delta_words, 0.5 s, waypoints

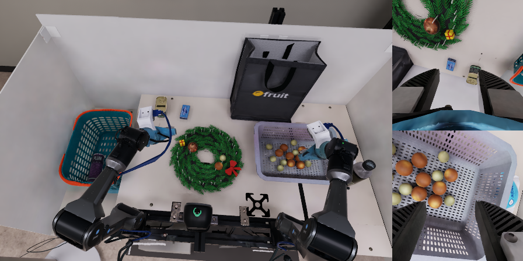R 461 791 382, 20 88 44, 92 -32 23, 56. L -128 775 440, 20 82 53, -97 25 -3, 60. Camera 974, 1 86 51, 100 -1 0

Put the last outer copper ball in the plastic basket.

R right 2 up 12 near 1 tipaway 1 cw 1 tipright 1 open 1 L right 0 open 1
